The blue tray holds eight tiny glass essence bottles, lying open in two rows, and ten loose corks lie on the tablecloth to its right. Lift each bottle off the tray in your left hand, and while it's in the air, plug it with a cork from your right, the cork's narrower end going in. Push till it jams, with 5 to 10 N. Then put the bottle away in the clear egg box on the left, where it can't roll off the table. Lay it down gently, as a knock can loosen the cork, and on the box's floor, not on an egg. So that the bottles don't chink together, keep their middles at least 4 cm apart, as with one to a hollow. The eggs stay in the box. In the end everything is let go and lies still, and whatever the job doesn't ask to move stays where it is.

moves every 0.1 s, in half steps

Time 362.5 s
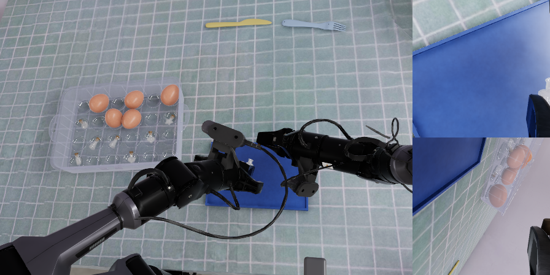C564 R488687327415536540455412483007 L482692314541584535584481449014

R488492501 L509498515
R490492503 L509498517
R490492503 L509498515
R492494501 L505500510
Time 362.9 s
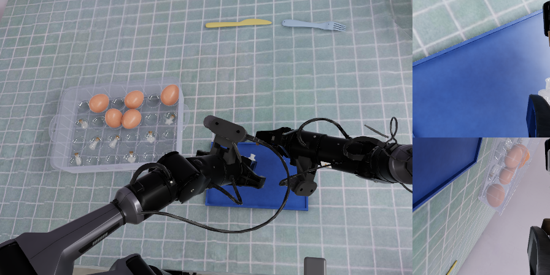C564 R487687328415535540456412482007 L483691316541584535584480449014

R494498498 L502504506
L500506504
L500506504
L500506504
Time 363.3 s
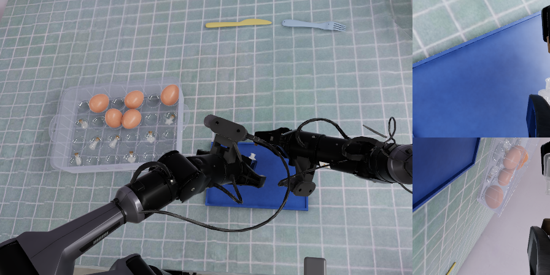C564 R487687327415534539456412482007 L483691316541584535584480449014

L502504502
hold
hold
hold
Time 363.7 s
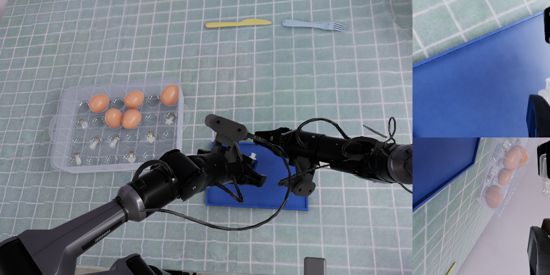C564 R487686327415534540456412482007 L483692317541584535584481449014

hold
L500498506498500500504
L503494510
L503494510
L503494510
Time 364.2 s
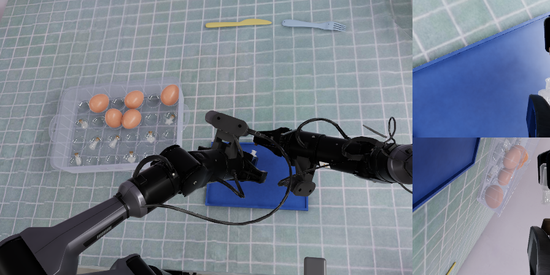C564 R487686327415534540456412483007 L484691318541585534584480450014

L503494510
L503496508
hold
hold
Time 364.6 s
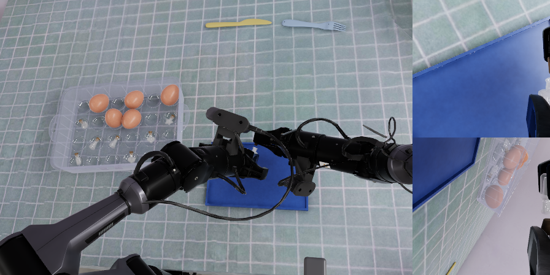C564 R487686327415534540456412483007 L484690319541585534584480449014

hold
hold
hold
L500498504
L502498504
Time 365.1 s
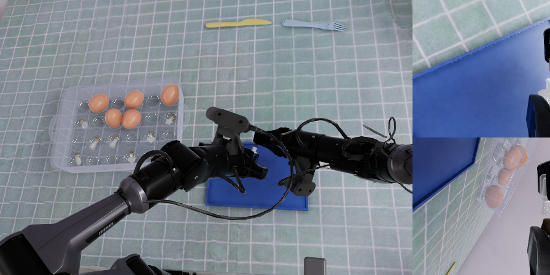C564 R487686327415534540456412483007 L484690319541585534584480449014

L502498504
L502498502
L502498502
L502498504
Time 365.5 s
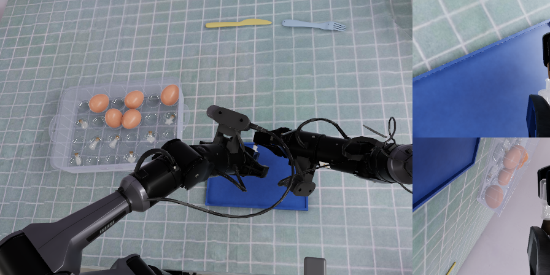C564 R487686327415534540456412483007 L485690320541585534584480449014

L502498504
L504496506
L505496508
L505494508
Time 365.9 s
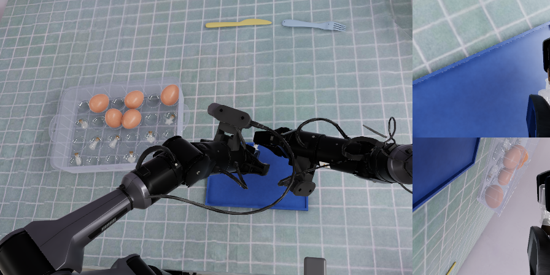C564 R487686328415534540456412483007 L485690321540585534584480450014

L505494510
L504496506
L504496504
L504496504
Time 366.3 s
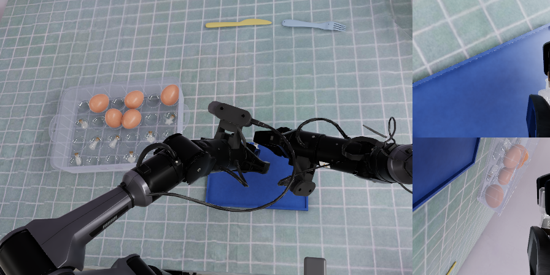C564 R487686328415534540456412483007 L485689321540586533584480450014

L504496504
L504496504
L504496504
L504496504
L504496504
L502496504
L502496502
L502496502
L502498502
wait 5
R500500500502498500514
R500500500502500500513
R502500500500500500506
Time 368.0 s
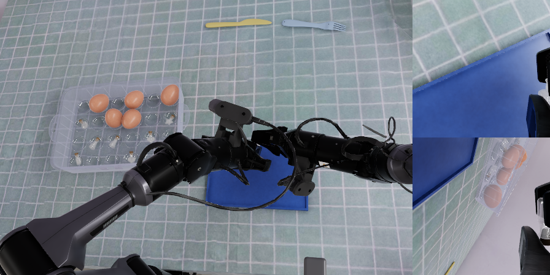C564 R486686328415534540457412482020 L486688323541584535584480449014

L496504496
R504502502 L493506492
R504502504 L495506492
R509496513 L496506494
R514490523 L494506494
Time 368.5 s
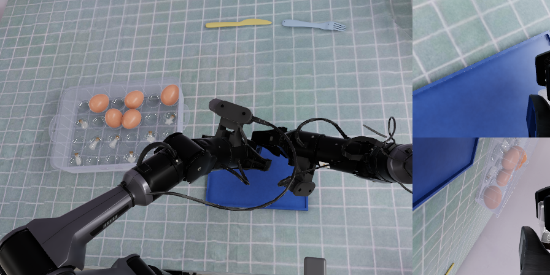C564 R487686328414534539457412482020 L486688323541584535584480449014

R512488527506498506500 L496506494
R508488528511498513500 L496504496496502498500
R504490524515496519500 L498502496496504494500
R502488522519494521500 L498502498495504492500
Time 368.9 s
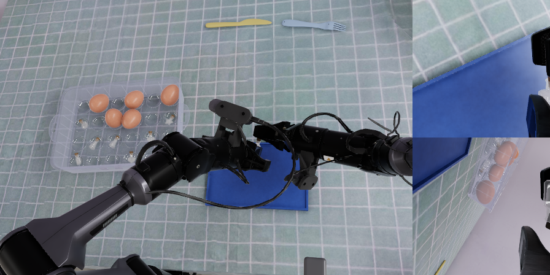C564 R487685330411527538463410476020 L486688322543584532583477448014

R503488520515498515495 L498502498498502496500
R503488516509500509495 L498504498
R503492512504502504494 L496504498
R503494510502502502495 L496504498
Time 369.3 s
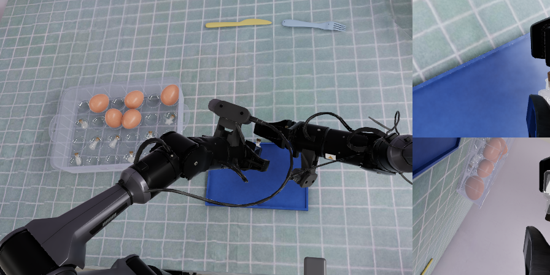C564 R487685331410521537468410472012 L486689322544584531582476448014

R503496510502502502495
R503496510502502502495
R503496508502502502495 L500496502
R502498506 L500496504
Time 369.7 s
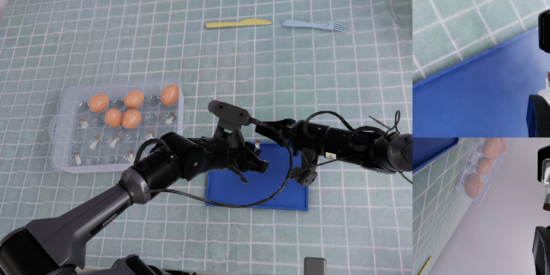C564 R487684332410520538468410471000 L486689321544584531582476448014

L500496504
L500496502
hold
R495504492
